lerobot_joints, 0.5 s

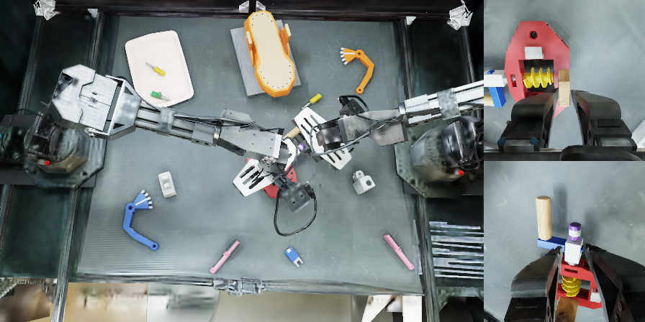R joints 5 -3 37 -17 46 152, 8 -127 67, 19 20 -96, -68 -68 -28, 24. L joints -8 32 -22 0 78 39, -69 -25 81, -1 1 -100, -66 75 2, 14. Camera -284 22 937, 28 0 -96, 2 -100 1
{"right_j1.pos": 4.8, "right_j2.pos": -3.4, "right_j3.pos": 36.9, "right_j4.pos": -16.8, "right_j5.pos": 45.7, "right_j6.pos": 151.5, "right_grip.pos": 34, "left_j1.pos": -8.3, "left_j2.pos": 32.2, "left_j3.pos": -21.6, "left_j4.pos": -0.3, "left_j5.pos": 78.0, "left_j6.pos": 39.2, "left_grip.pos": 20}

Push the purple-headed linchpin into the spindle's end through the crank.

{"right_j1.pos": 4.8, "right_j2.pos": -4.8, "right_j3.pos": 36.6, "right_j4.pos": -16.2, "right_j5.pos": 47.8, "right_j6.pos": 150.9, "right_grip.pos": 35, "left_j1.pos": -7.4, "left_j2.pos": 32.8, "left_j3.pos": -21.7, "left_j4.pos": 0.4, "left_j5.pos": 77.5, "left_j6.pos": 39.0, "left_grip.pos": 0}
